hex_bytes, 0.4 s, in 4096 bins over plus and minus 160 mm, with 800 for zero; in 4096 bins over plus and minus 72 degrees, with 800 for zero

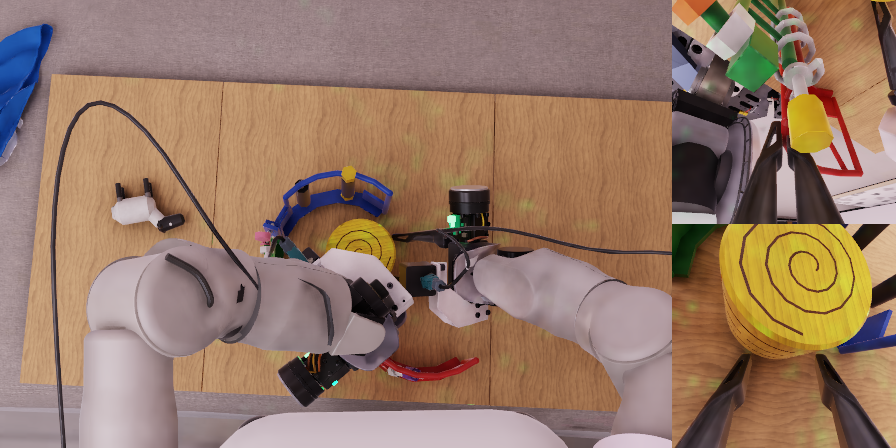R 68 1015 143, -74 65 19, -1 -30 96, 42. L 37 934 42, 20 96 -18, 77 -4 64, 6. Camera 1058, 0 98 18, 100 0 0

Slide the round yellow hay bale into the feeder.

8437F38427E3837816000800800800800800800FFF
